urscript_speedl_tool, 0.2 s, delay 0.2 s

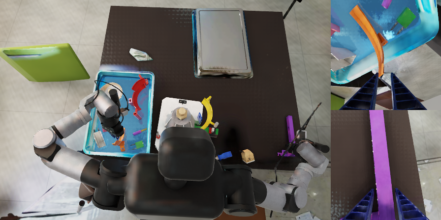R 719 1313 270, 20 89 41, 97 -14 -19, 38. L -263 1159 287, 4 96 -27, 84 -18 -51, 23. Camera 1341, -1 94 35, 100 1 0

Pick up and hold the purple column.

speedl(in_tool([0.002, 0.000, -0.002, 0.00, 0.00, 0.00]), a=5) # right
rq_move(255) # right
speedl(in_tool([0.000, 0.000, 0.000, 0.00, 0.00, 0.00]), a=5) # left
rq_move(200) # left
